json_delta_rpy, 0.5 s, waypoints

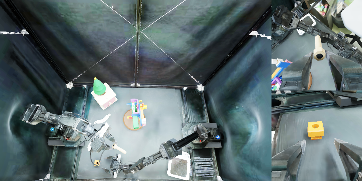R -207 217 36, 15 96 -25, 99 -17 -3, 54. L -125 117 411, -35 -71 -62, -74 61 -28, 21. Camera -217 19 1256, 44 -1 -90, 1 -100 2

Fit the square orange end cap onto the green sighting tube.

{"right": {"position": {"x": -7.7, "y": -1.8, "z": 0.3}, "rotation": {"roll": 0.2, "pitch": -1.1, "yaw": 1.2}, "grip": 0.86}, "left": {"position": {"x": -0.1, "y": 0.0, "z": -0.1}, "rotation": {"roll": 0.0, "pitch": -0.1, "yaw": 0.1}, "grip": 0.00}}
